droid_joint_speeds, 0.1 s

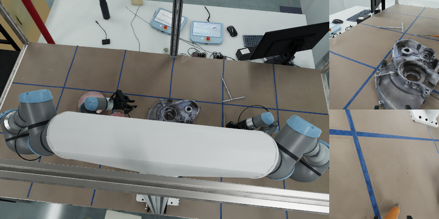R joints 46 -85 69 14 142 286, 357 -415 43, -12 70 -71, 32 70 64, 42. L joints -34 -96 -103 -167 -102 -19, 432 213 197, 36 -71 -61, -89 -45 0, 40. Camera -261 -24 1645, 42 2 -91, 10 -100 2

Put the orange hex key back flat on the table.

[0.11, -0.01, -0.07, 0.07, 0.11, -0.01, 0.52, 0.00, 0.00, 0.00, 0.00, 0.00, 0.00, 0.54]
